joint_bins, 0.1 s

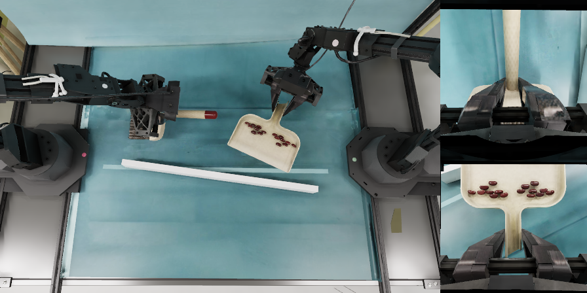R joints -41 10 26 36 71 -124, 125 -163 92, -55 23 -80, 42 91 -3, 25. L joints 20 -8 45 -3 27 30, 117 140 79, 13 -42 -90, -98 8 -18, 18. Camera -162 14 795, 25 -2 -97, 1 -100 3

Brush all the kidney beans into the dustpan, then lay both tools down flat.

130 134 127 123 127 117 0 130 138 119 124 141 134 0
